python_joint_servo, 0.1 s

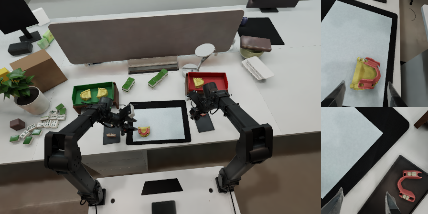R joints 6 95 72 -48 -16 -29, 359 -217 97, 27 31 -91, 62 -78 -8, 54. L joints -11 100 67 -46 49 62, 312 113 103, -3 -77 -63, -97 -13 20, 52. Camera -86 -1 887, 53 -3 -84, -9 -100 -2
right.servo_j([0.109, 1.656, 1.252, -0.840, -0.285, -0.510])
right.gripper.move(0.054)
left.servo_j([-0.186, 1.744, 1.176, -0.801, 0.858, 1.080])
left.gripper.move(0.052)

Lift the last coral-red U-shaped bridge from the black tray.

right.servo_j([0.057, 1.707, 1.291, -0.884, -0.209, -0.474])
left.servo_j([-0.188, 1.759, 1.240, -0.885, 0.857, 0.957])
left.gripper.move(0.053)
